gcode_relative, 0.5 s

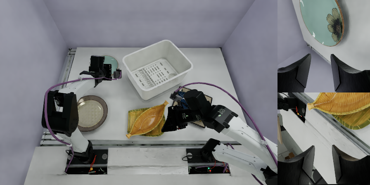R 99 -81 171, 10 74 -67, 32 -66 -68, 35. L 474 276 115, 71 -5 -70, -70 4 -71, 42. Camera -115 46 863, 50 -1 -87, -1 -100 0

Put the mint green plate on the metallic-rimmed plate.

T1 G91 G1 X2.9 Y2.0 Z-0.4 A-0.1 B-0.1 C-0.5 S36.0
T2 G91 G1 X-0.3 Y0.0 Z-0.4 A0.0 B0.0 C0.0 S41.8
